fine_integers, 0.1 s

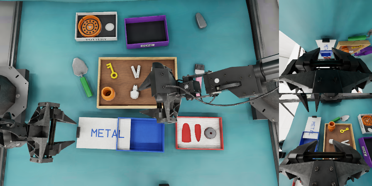R -34 -12 104, -7 78 -63, 100 3 -7, 62. L -123 202 86, -4 -50 -87, 100 -6 -1, 47. Camera -128 -3 673, 20 0 -98, -2 -100 0
-3390,-1185,10383,-16700,-16639,-7232,6219,-12253,20248,8612,19922,18753,-5401,4719

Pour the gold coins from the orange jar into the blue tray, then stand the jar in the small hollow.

-2003,1777,10020,-16474,-16114,-7921,6164,-12265,20278,8585,19905,18753,-5397,4748
